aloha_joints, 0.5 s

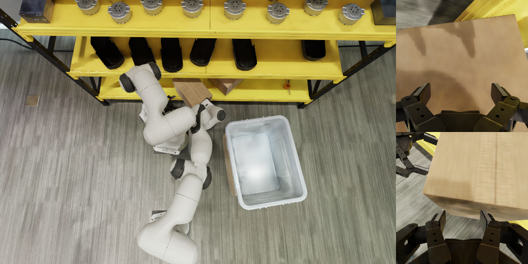R joints 67 100 18 -33 28 146 -138, 157 536 209, -36 46 -81, 74 67 5, 50. L joints 119 84 7 -107 -99 102 -25, -25 619 134, 76 55 -34, -53 83 15, 85. Camera 125 4 1648, 0 23 -97, 100 -2 0
[2.069, 1.475, 0.116, -1.868, -1.722, 1.776, -0.432, 0.99, 1.172, 1.746, 0.310, -0.580, 0.482, 2.550, -2.408, 0.59]

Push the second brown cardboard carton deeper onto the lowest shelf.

[2.049, 1.456, 0.100, -1.923, -1.716, 1.794, -0.536, 1.00, 1.172, 1.746, 0.310, -0.580, 0.482, 2.549, -2.408, 0.59]
